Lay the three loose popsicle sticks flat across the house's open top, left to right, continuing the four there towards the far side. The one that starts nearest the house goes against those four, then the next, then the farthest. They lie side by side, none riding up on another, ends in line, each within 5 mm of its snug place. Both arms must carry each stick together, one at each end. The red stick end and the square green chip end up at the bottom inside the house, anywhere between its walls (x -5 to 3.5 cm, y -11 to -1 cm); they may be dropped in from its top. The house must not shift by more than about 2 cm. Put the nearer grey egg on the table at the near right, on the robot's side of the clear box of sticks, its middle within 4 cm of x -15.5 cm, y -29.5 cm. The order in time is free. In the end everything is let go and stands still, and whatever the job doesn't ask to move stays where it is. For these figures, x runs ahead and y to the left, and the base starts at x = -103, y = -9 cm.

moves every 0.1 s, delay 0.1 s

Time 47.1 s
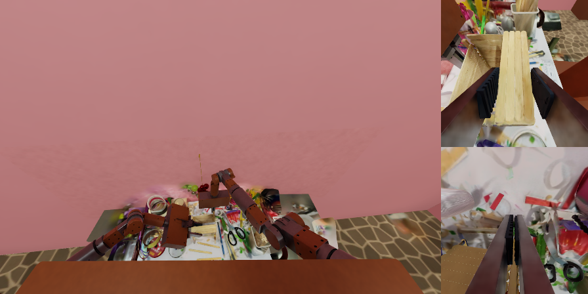C542 R493716351494600500599506514001e546631290 L480695317576565507509500400035e373653253 E500541

R505493501497503505500 L499500504
R503492502500502502500 L499500504
R500491501501502500500 L499500505
R499491501502502499500 L499500505
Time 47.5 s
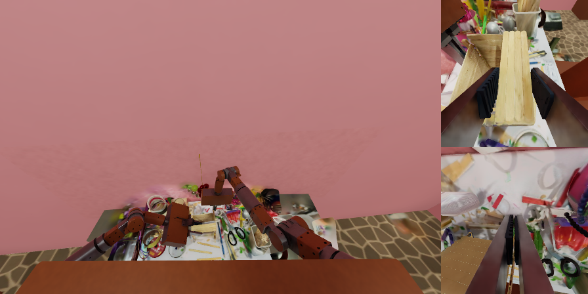C542 R494713351488599498599512511001e549633289 L480695318576565507509500400035e372652254 E500541

R500492502503502499500 L499501504
R499492501503502498500 L499501504
R499491501503502498500e503503499 L499500503
R499491501503502499500e504504499
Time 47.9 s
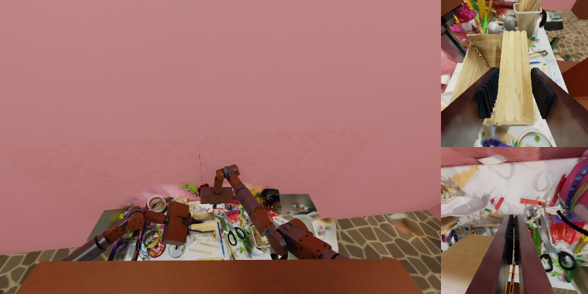C542 R494709352490599502599510508001e548635288 L479695320576565507509500400035e372652255 E500541

R501492501503501499500 L500500500500500500518
R499491500503501499500 L500501500500500500518
R499491500503501499500 L500501501501500500510
R499491500502501499500
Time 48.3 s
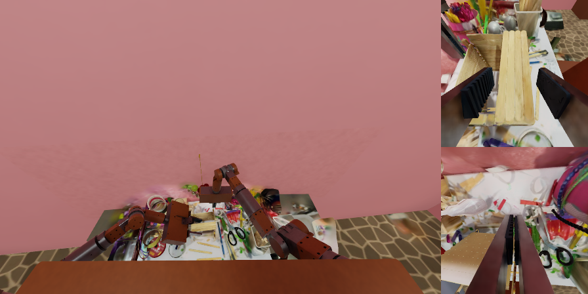C542 R494704352492599507599508507001e549636286 L479695320576565507509500400052e372652255 E500541

R498492499502501499500 L499496499
R498491499 L498491500
R498491498502500499500 L497489500
R498491499 L497490500
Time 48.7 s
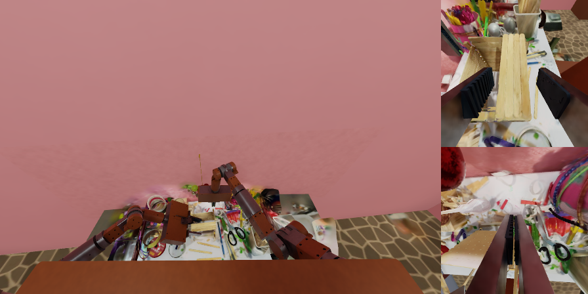C542 R493700352493599510600506506001e548636285 L479693319576565507509500400052e372652255 E500541

R497492498e502501502 L495492499500500500508
R497492498501500499500e503501503 L493493498500500499508
R498492498 L491495498
R497492498501500500500 L491495498
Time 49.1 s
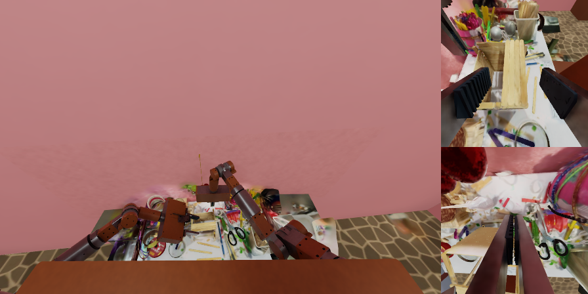C542 R492697350495599511600505506001e548636285 L476689319576565507509500400060e369650256 E500541

R496493497 L491498497
R496493495501499499500 L491500496
R496494494 L491502494
R495495494 L491502494
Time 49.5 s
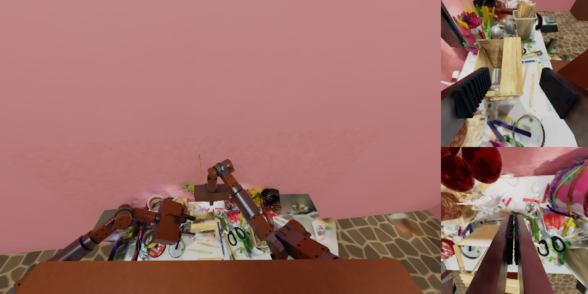C542 R491693349495599513600504507001e547636285 L472688318576565507509500400060e365649254 E500541

R496495493499500499500e500498503 L490502494
R495496492e500498504 L490503494
R496497493499499499500 L491503494
R496498492 L491503494
